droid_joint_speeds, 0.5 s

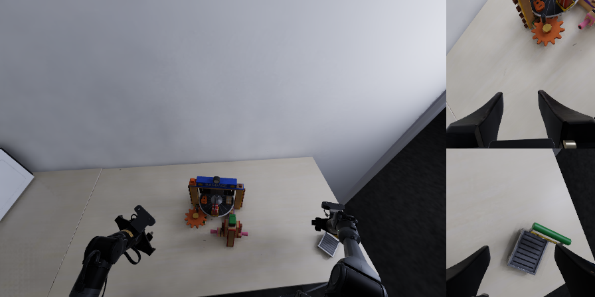R joints -32 88 -52 -10 38 -8, 272 -500 125, 26 -28 -93, -31 -93 19, 84. L joints -9 55 -55 0 64 34, 228 265 269, 53 -7 -85, -59 -75 -30, 46. Camera -40 7 971, 69 -4 -72, -3 -100 2

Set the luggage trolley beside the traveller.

[-0.22, 0.31, -0.28, 0.18, 0.37, 0.19, 0.15, 0.01, 0.00, 0.00, 0.00, 0.00, 0.01, 0.53]
